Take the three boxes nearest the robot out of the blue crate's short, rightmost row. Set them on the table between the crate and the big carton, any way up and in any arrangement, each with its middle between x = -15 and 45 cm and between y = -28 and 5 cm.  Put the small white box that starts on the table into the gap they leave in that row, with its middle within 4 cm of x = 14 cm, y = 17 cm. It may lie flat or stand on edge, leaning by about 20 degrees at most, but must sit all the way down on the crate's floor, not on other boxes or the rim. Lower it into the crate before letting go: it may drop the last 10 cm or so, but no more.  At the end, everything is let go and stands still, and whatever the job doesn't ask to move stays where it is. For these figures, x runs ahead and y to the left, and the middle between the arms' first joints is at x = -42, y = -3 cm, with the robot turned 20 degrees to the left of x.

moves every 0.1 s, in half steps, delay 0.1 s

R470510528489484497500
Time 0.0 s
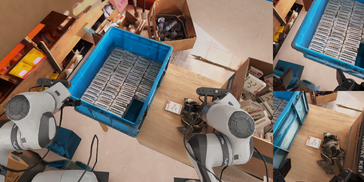C562 R573689330503586551599502490088e582647179 L422693339503588547600501492088e428648188

R442520558478468493500
R407530596466448488500
R383534626457436484500
R370540648451430479500
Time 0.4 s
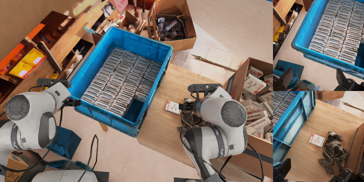C562 R565692335500590544600497505088e584639188 L422693339503588547600501492088e428648188

R367544659450428475500
R369546661450428467500
R371544660453428462500
R371540658459430459500
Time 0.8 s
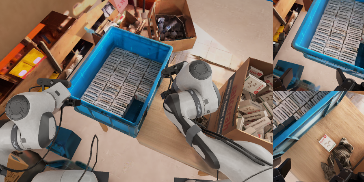C562 R546699354499597524591491541088e582622224 L422693339503588547600501492088e428648188

R371536658465432457500
R375540657470434454500
R376546655474434453500
R395578638479444458500
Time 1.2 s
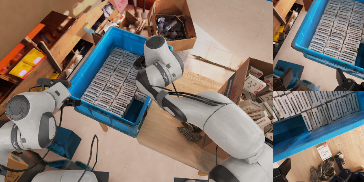C562 R527706374516598510567482572088e572624260 L422693339503588547600501492088e428648188

R411608623484452463500
R450642589489468474500
R479660557492480484500
R504664532496490491500
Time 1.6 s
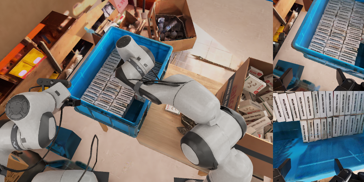C562 R514725388530595508546478586088e560637284 L422693339503588547600501492088e428648188

R516660521501494496500
R519642512
R522628505
R519594501
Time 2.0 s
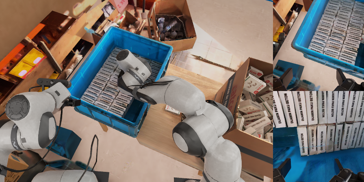C562 R515751390532594506542480589088e557645293 L422693339503588547600501492088e428648188

R515566502
R512532505
R508508506
R508496506
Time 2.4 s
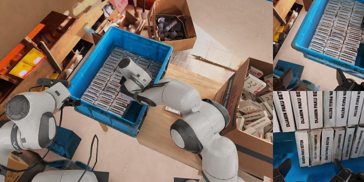C562 R516763389533594506542480589088e556648296 L422693339503588547600501492088e428648188

R508492506
R509492504
R508494500
R508494498
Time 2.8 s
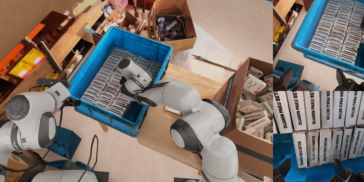C562 R516762391533594508542478588088e557648296 L422693339503588547600501492088e428648188

R505494497
R501496498
R500498498
hold
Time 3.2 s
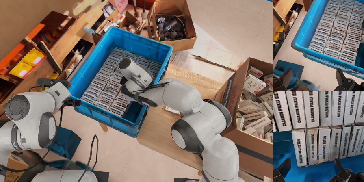C562 R517762390533594509542477588088e557647295 L422693339503588547600501492088e428648188

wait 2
R496516501
R496530501
R495542503
R493552506
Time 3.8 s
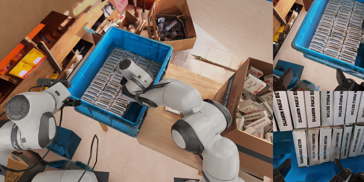C562 R517763390533594509542477588088e557648295 L422693339503588547600501492088e428648188

R492556508
R490558511
R494544518
R498530525
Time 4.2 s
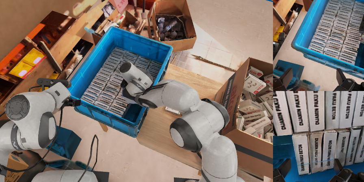C562 R517769390532594508542478588088e557650297 L422693339503588547600501492088e428648188

R498518525
R494510524
R491508521
R490508519
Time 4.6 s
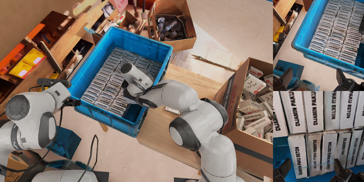C562 R518771391533594508542477588088e556651298 L422693339503588547600501492088e428648188

R490510517
R490510517
R491510515
R494508510
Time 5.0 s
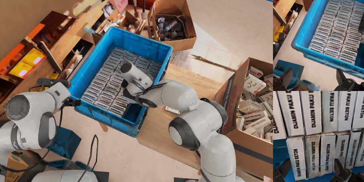C562 R517772392532594509542477588088e556652299 L422693339503588547600501492088e428648188

R497504505
hold
R503494497
R505492497
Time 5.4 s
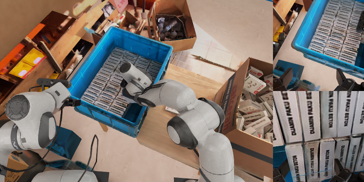C562 R516773393532594509542477588088e555654300 L422693339503588547600501492088e428648188

R505494495
R505496495
R505496495
R503496495
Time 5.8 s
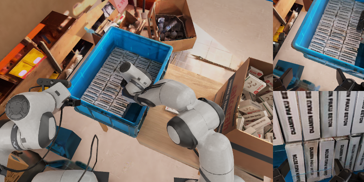C562 R517773393533594509542477588088e555654300 L422693339503588547600501492088e428648188

R501496496
R501496496
R501496498
R501502498
R501508498
R501514498
R501520498
R501526498
R500532498
R500530498
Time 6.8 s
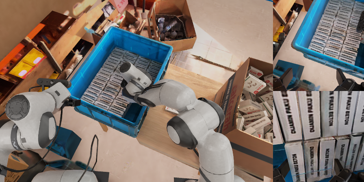C562 R517773393533594508542478588088e555654300 L422693339503588547600501492088e428648188

R498524500
R497518503
R497516503
R497516503
